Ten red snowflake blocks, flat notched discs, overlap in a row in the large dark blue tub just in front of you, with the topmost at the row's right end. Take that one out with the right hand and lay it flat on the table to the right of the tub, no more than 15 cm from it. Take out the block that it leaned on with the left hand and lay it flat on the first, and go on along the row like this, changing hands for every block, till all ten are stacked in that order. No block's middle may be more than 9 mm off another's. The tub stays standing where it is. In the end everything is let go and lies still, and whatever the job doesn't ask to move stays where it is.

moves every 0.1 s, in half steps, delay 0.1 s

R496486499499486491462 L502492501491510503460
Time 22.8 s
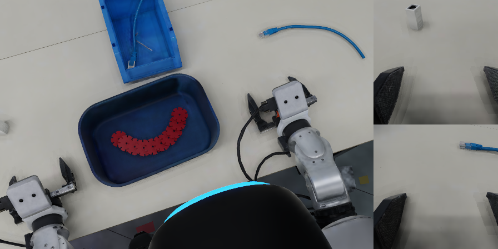C573 R542673323471540587592485537078e567650238 L432671282462537585592505539077e471650203

R490472497497472484462 L504482499483522507460
R486460498496464478475 L506476500477530507470
R477450499500460479493 L508472500477530507490
R471448499502460480500 L513476500477530505500
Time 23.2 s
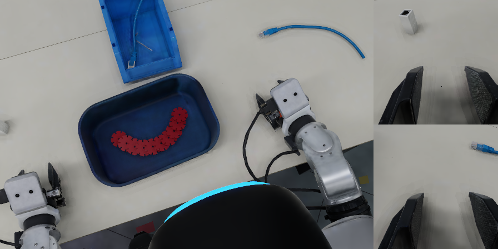C573 R540669321460550577579476556046e573647243 L433667282474547584597515521042e464647203

R470452497500460479500 L515476498477530507500
R466454496500460481500 L515478498477530507500
R468456496500460481500 L515478498477530507500
R466458496500460481500 L515480498475528507500
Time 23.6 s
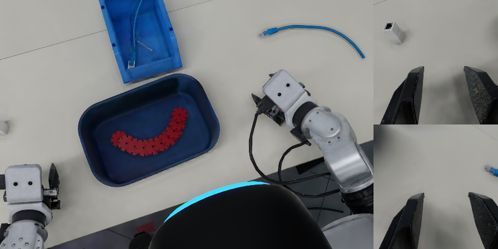C573 R536664320451557566562470573046e578642250 L437664282486557581598521502042e455643204

R466458496500460479500 L516480497475528507500
R464460495500460479500 L518482497475528507500
R466462496500460479500 L518484495475530507500
R466466494500460479500 L518484495475530507500
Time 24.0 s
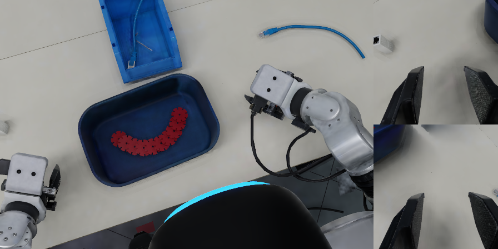C573 R529659318444567549534465587046e582635261 L441660282499569572594525477042e445636208

R466466494498460479500 L518484495475528507500
R466470496498460479500 L520486498477528507500
R468472496498462479500 L518486497477528507500
R468476496498462479500 L518488497474528509500
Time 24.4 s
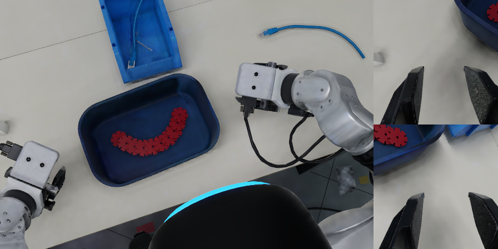C573 R524656316443575534510465593046e581628270 L445658281508577563587526458042e439628213

R468474496498460479500 L516488497474526509500
R468476496498460479500 L514490494472526508500
R469476499499462477500 L515492492472526508500
R466478500501462477500 L514490494474526509500
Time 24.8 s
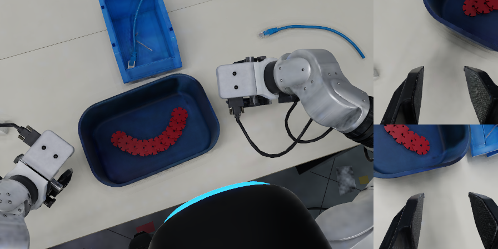C573 R517653313447583516481470594046e577622279 L449656281514586548575523438042e434620219

R466478500500462479500 L516492495474526509500
R465482499500462479500 L514494496474526509500
R466482502500462479500 L512494495474524509500
R463484503500460479500 L509496497476524511500
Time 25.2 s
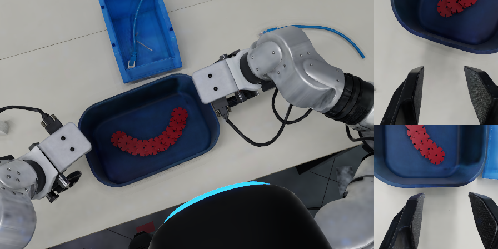C573 R511652310458591501455478586046e569618287 L454654280518593532560515421042e433613227

R463484503502460480500 L509494497475524513500
R463486503502460480500e447460529 L511496499476524511500
R463490503502462480500e444456526 L513498500476524511500
R466496502499464483500 L510500501478522510500
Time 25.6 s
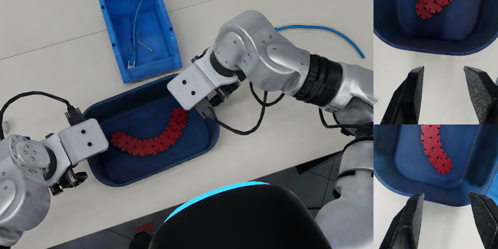C573 R505652309473596491432488573046e559614292 L458654279516598514544505410042e433609235

R469500499498468487500 L507500504482520509500
R473492506500474492500 L504498508487516508500
R479484512505484497500e475468507 L499496510496508507500
R481482513506488500500e479466506 L494492513e502480507
